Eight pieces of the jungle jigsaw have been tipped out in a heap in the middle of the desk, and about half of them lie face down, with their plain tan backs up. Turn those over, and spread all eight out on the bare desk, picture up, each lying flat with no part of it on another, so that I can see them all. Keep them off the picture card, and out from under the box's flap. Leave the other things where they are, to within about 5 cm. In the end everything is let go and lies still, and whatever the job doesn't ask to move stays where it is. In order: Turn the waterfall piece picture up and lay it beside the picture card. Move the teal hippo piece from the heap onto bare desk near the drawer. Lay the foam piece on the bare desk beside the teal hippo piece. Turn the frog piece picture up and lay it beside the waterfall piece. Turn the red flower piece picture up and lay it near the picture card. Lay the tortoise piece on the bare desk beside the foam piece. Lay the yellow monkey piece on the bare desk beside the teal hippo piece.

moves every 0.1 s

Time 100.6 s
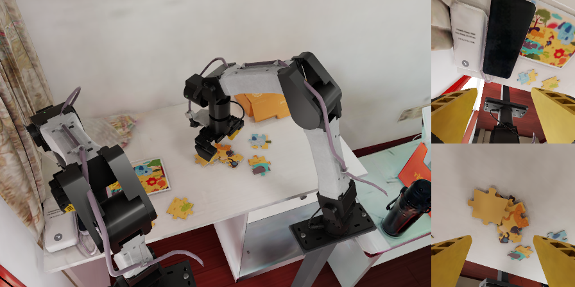C550 R502703415501600498562501578093 L428683361500600497579502561084

hold
R491491507502489502494
R483482512504477504494
R478483513505462504495
R478488510504451501500
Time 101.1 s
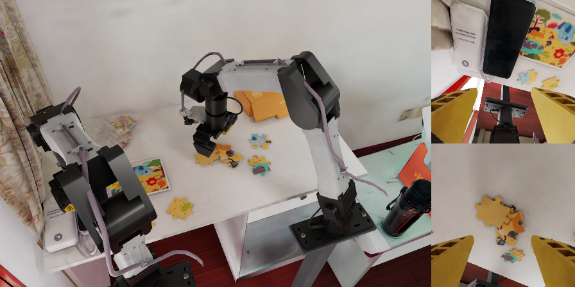C550 R499700417499600501550500586087 L428683361500600497579502561084

R481497505503445498500
R482502504503442496500
R484502504502441495500
R483501504502442495500
R484502504501445496500
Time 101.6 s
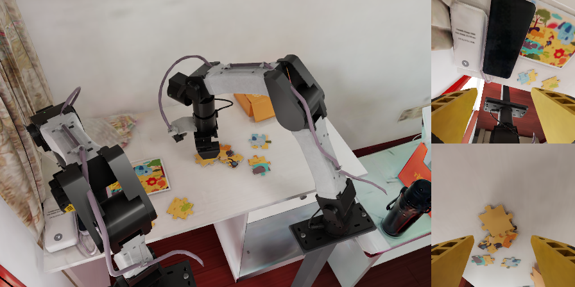C550 R492702417503600503479498598086 L428683361500600497579502561084

R486504503501449496500
R488506504501461497500
R488507505501471499500
R499516499499486496500
R509524493497497494500
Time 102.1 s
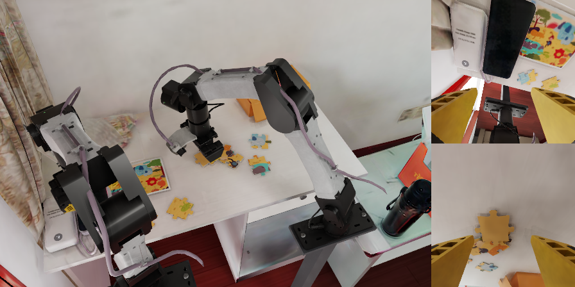C550 R491707416507600503444501583086 L428683361500600497579502561084

R509521492498501495500
R508517493498501496500
R503509497
R502504498
R502504498
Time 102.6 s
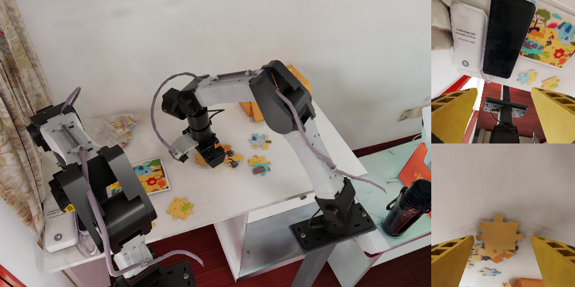C550 R493712415510599502444504583086 L428683361500600497579502561084

R502503498
R501503499
R501503499
R501503499
R501503499
R501503499
R501503499
R501502499
R501501499
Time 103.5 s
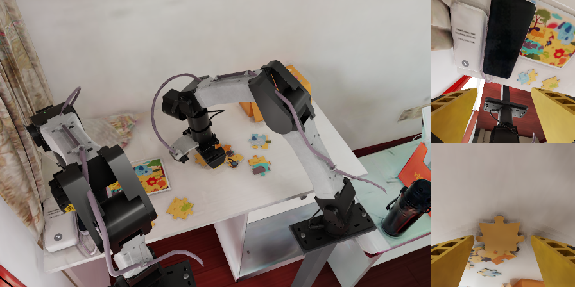C550 R493712415511599502444504583086 L428683361500600497579502561084

hold
hold
R501500500500500500477
R501500500500500500477
R500500500500500500489
R500500500500500500494
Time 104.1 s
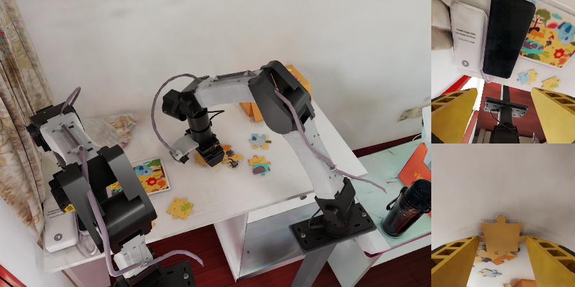C550 R493713414511599502444505583069 L428683361500600497579502561084

R500500500500500500494
R500500500500500500494
R500500500500500500504
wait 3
R490467506500502510500 L516481515517495497509
R480435513499505519500 L531462529534489494509
R482423509496507528500 L550451542548491488505
R486417505495510535500 L566452544553495480500
R493417498492511546500 L576464542548504470500
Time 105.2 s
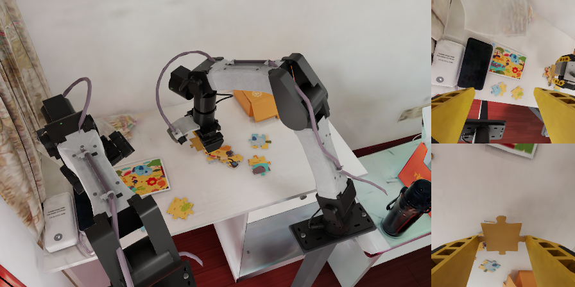C550 R490696417488599499451494587069 L440668376502587549576467556093

R497425491489511553500 L580470537543512465500
R501436486487507555500 L580474532537520462500
R504442480487503555500 L580475525532526461500
R506451475488496552500 L577485522524533461500
R510457471489490550500 L573496519517538462500
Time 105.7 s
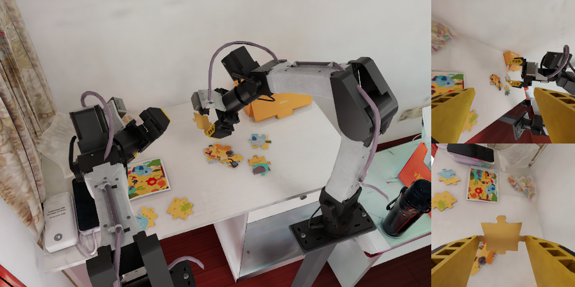C550 R491679418430571501472472592069 L464658393541544580566426506093

R513461470492484547500 L568502514512545467500
R517464468495480545500 L565504507510550472500
R521474467496476540500 L554494511515551483500
R525486466496472535500 L544490515518550491500
R526490469502469529500 L531523514515532497500
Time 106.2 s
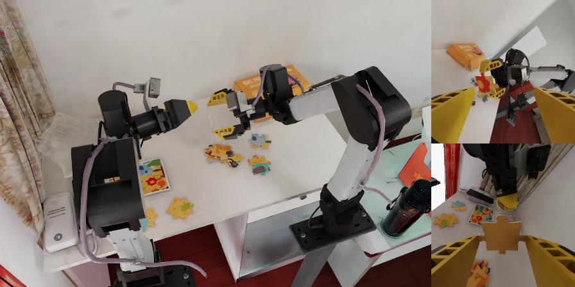C550 R498671412403517483477450583069 L487656408590503543531425441093

R527495471506469523500 L524559508507516500500
R512498480511479518500 L516566500497506500500
R498504489515489513500 L511552499497502500500
R494512494504496504500 L505522499
R494510497499499501500 L502510498
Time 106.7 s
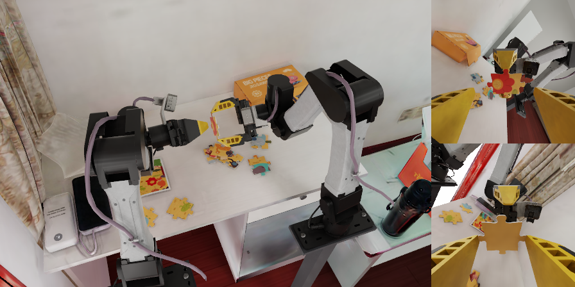C550 R500673408406502466475430567069 L493673410594501533524427435093

R496502500 L500506498
R498500501497501499500 L500505498
R499499500497501499500 L500505498
R500498500 L500505498
R500498500 L500505498
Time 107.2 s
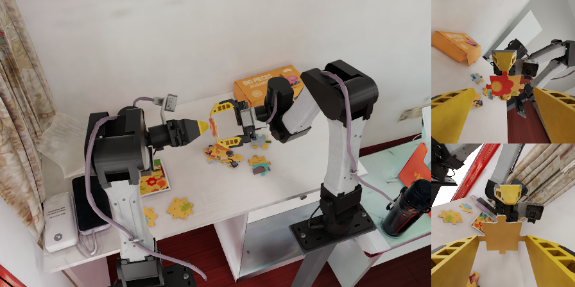C550 R499674408406501466475430567069 L493673410594501533524428435093

R499498500 L500505498
R499498501 L500505498
R499498501 L500503499
R499498501 L500502500
R499498501
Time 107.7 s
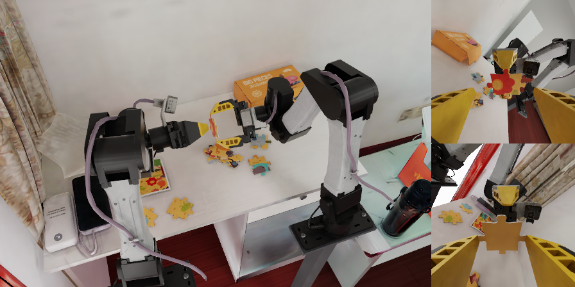C550 R499674408406501466475431568069 L493674409594502534524428435093

R499498501
R500498501
R500498500
R500498500
R500498500
R500498500
R500498500
R500498500
R500498500
R500498500
R500498500
R500498500
R500498500
R500498500
R500498500
L505500500
L510500501
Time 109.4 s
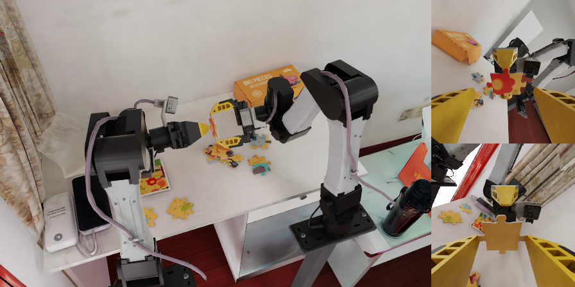C550 R499674408406501467475431568069 L494675409594502534524428435093

R500498500 L514500502
L514499503
L511499503
L509499503
L506499503
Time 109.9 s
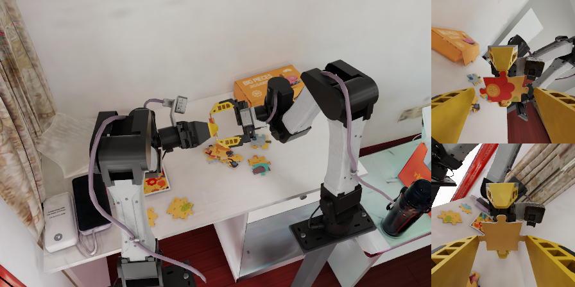C550 R499674408406501467475431568069 L499675410594502533524428435093

L504499502
L501499502
hold
L500500501499499500475
L500499500499499500475
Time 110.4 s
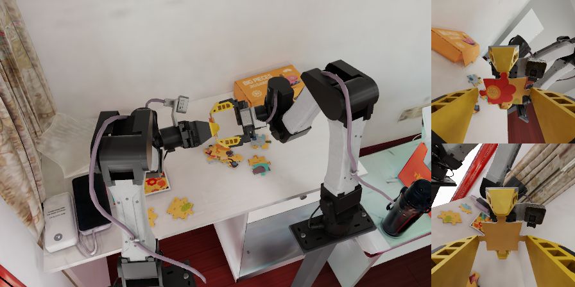C550 R499674408406501467475431568069 L500675410594502534525428435078

L500499500499500500488
L500500500499500500494
L500500500499500500494
L500500500499500500494
L500500500499500500504
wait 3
R500499500500500500518
R500499500500500500518
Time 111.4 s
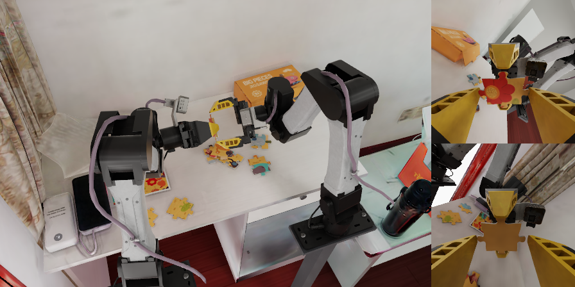C550 R499674408406501467476431568081 L500675410594502534525427436075

R500499500500500500511
L500497500
L500497500
L500497500
R509484509507499502500 L491484498496494499500
R519467517514499505500 L481470496490488498500
R527464520516502506507 L471473493482478498500
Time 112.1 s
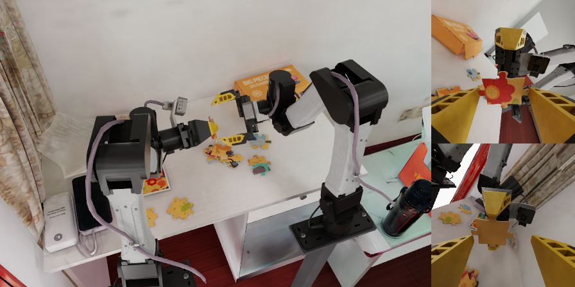C550 R501671410406502467475432569086 L499675408593505536526421445075

R531476518510504504507 L463483494476471499500
R526502505492508496500 L454491507474466502500
R520517497480512490500 L447487522478463507500
R514518495478515488500 L442484530479463511500
R511515501481518487500 L439480533481465514500
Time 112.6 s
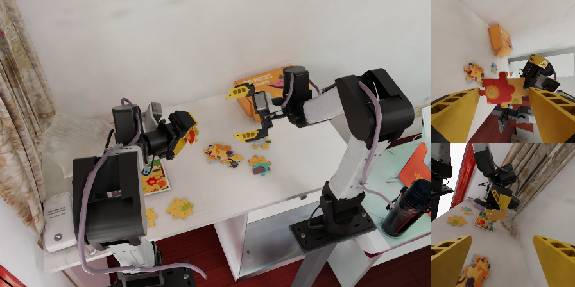C550 R510667411402506479479446582093 L483675407569538562543410508075

R510514507480519486500 L438491534477468517500
R510516509477520485500 L439503533473471518500
R506505514480520486500 L452504539474478520500
R501494518483519487500 L463504542475484522500
R502492519483518486500 L476504548477491525500
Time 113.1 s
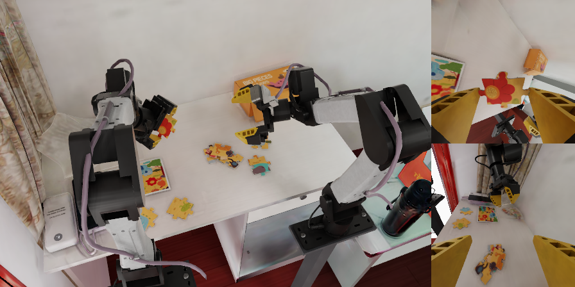C550 R512668413402522497492475596093 L467679417539579548552439559075

R503493520483518486500 L488507552477496527500
R506499517483519486500 L493523550476500528500
R507502516482519486500 L494537546475502529500
R507502516482519485500 L492552534478501526500
R507501516483518485500 L491561526483499523500
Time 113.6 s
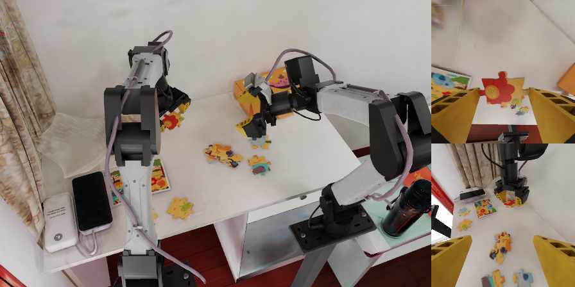C550 R514668417410543509511503599093 L469694432512599509569486571075

R507510517481517483500 L490561506488500516500
R507519518479517482500 L490559494491502511500
R507518518480517482500 L492537493495501506500
R508516516482517481500 L494523494496501504500
R506508515486516482500 L497512499
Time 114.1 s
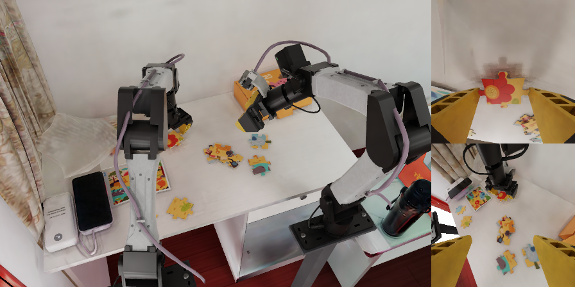C550 R517672419424564510532523592093 L467711430501600497572501570075

R505506516488515482500 L498508501
R498510514488513482500 L499508501499500501517
R492514513489511481500 L499508501499499501517
R484518509491508480500 L499507501499499501510
R481520507492507479500 L499507501
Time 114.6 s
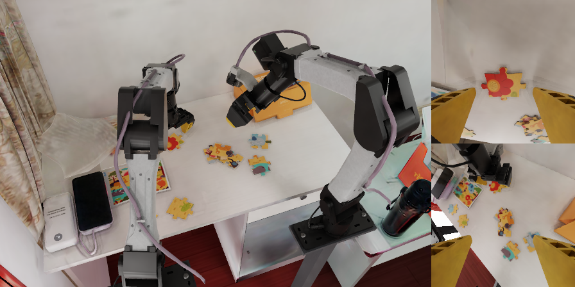C550 R514674421443582507549527583093 L467711430500600497572502569090

R479522505493506478500 L489457509510494499500
R478523505494506478500 L479408517520489496500
R478524505497506477500 L473392500521487497500
R479524504498505477500 L469391486522486497500
R481528503500505477500 L469413462520486498500
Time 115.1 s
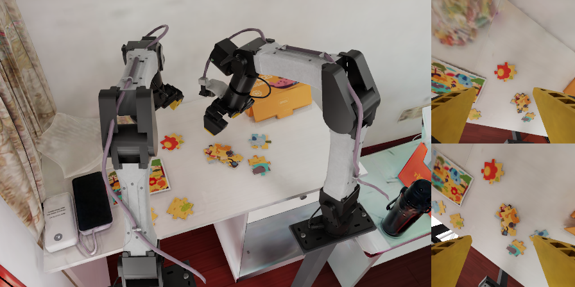C550 R502682419472596500558517580093 L460683427501599515567488574090

R482532503502505477500 L470442444516486498500
R496547496500504477500 L470465433512485499500
R508560490498503477500 L471474428510484499500
R514552492498503483500 L478488424505484498500
R515542494498502488500 L484500424501485497500
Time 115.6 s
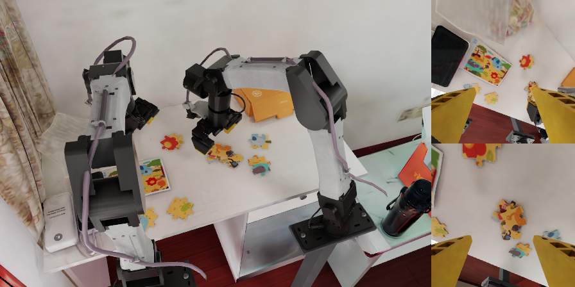C550 R499697415495600499562504578093 L449672396497597525554480582090

R511527498498502492500 L496539441487494498500
R508519499498501494500 L506571456475502498500
R507517499498500495500 L507569470475504498500
R506517499498500495500 L506549477481503499500
R506517498498500495500 L501518490493501500500
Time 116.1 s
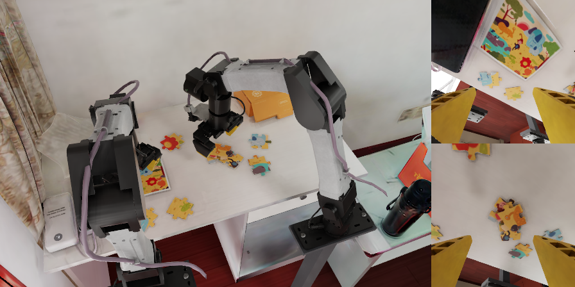C550 R500698415497600500563502577093 L451692378501600498554501584090

R506517498498500496500 L498506499
R506516498498500496500 L498503502
R506516498497499495500 L498503502
R506516498497499496500 L498503501
R506516498498499496500 L498503501
R506516498497499496500 L498503501
R506516498497500496500 L498503501
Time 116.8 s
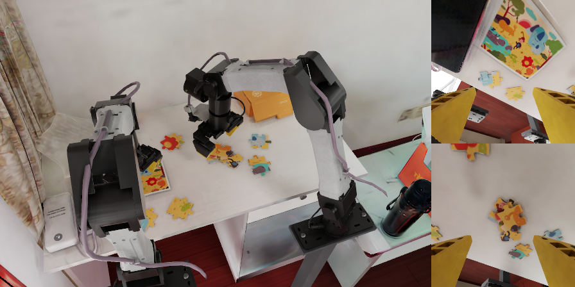C550 R500699415497600500564502577093 L452693377501600497555502584090

R506515498497500496500 L498503501
R506515498497500496500 L498502501
R506515498497499496500 L498502501
R506515498497499496500 L498502501
R506515498498499496500 L498501501
R506515498497500496500 L498501501
R506515498497500496500 L498501501
R506515498497499496500 L498501501
R506515498498499496500 L498501501
R506515498497499496500 L498501501
R506515498497500496500
R506515498497500496500
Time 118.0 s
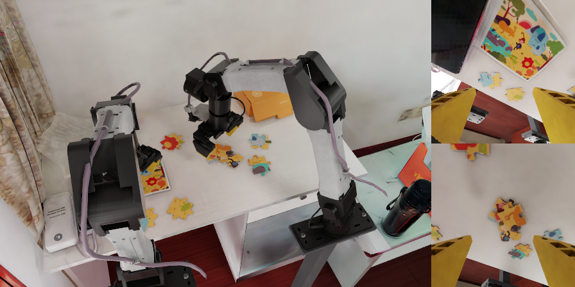C550 R500699415497600500564502577093 L451693378500600497555502584090

R506515498497499496500
R505515498497499496500
R506515498497499496500
R506515498498500496500
R506515498497500496500
R499508508497507500494
R493500517498515505494
R493503519496530505495
R496508519494542504500
R499515516491552502500
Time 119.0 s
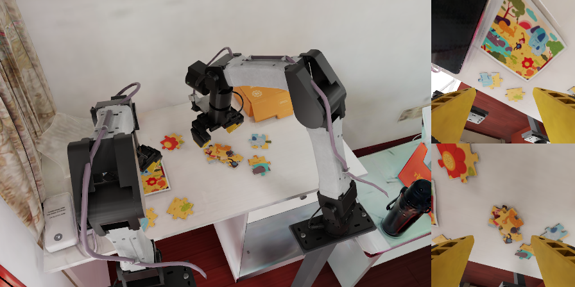C550 R499697420493600501579505561086 L451693378500600497555502584090

R499519514490557501500
R499519513490560500500
R499519513490561500500
R507527504490553496500
R514536495489546493500
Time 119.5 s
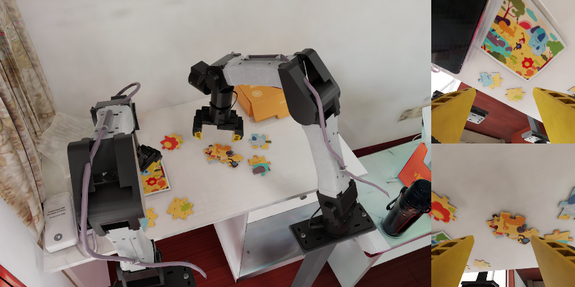C550 R500701424492600497600508496086 L451693378500600497555502584090

R512537491492529492500
R510537488495516490500
R507531492497507492500
R506526494498503493500
R508522496498501494500
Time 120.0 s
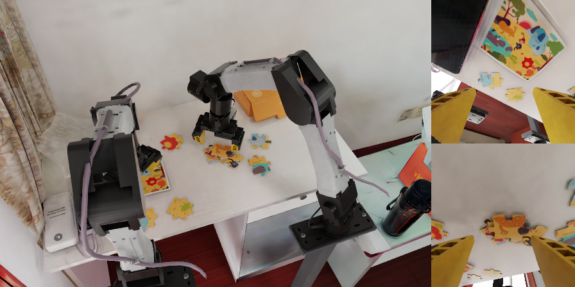C550 R501707422495600495596504472086 L451693378500600497554502584090

R509520497498501494500
R509519497497500495500
R508519496497500495500
R508519497497500495500
R508519497497500495500
R508519497497500495500
R508519497497500495500
R508518497497500495500
